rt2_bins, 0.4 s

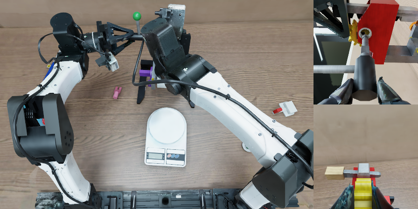R 471 -20 319, 92 -9 -38, -10 -100 0, 16. L 482 102 279, 16 -99 -1, -3 0 -100, 22. Camera 65 26 792, 35 0 -94, -3 -100 -1

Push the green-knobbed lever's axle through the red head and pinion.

0 127 128 123 128 128 128 218 128 128 128 128 128 128 255
